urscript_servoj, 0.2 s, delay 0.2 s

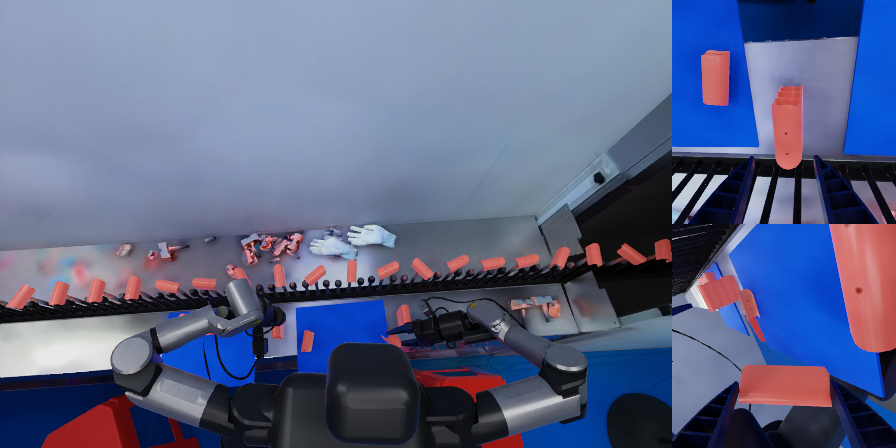R joints -49 -90 82 -108 20 -49 75, 217 -159 130, -10 84 -54, -26 -55 -80, 76. L joints -61 94 -63 -134 -92 -69 28, 260 254 146, 1 -8 -100, -8 99 -8, 49. Camera 58 26 1291, 45 2 -89, 2 -100 -1
servoj([-0.8502, -1.5734, 1.4290, -1.8819, 0.3514, -0.8552, 1.3146]) # right
rq_move(66) # right
servoj([-1.0696, 1.6405, -1.1057, -2.3437, -1.5993, -1.1977, 0.4829]) # left
rq_move(133) # left

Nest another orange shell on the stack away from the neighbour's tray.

servoj([-0.8865, -1.5688, 1.4712, -1.8477, 0.3142, -0.8743, 1.4244]) # right
rq_move(93) # right
rq_move(131) # left
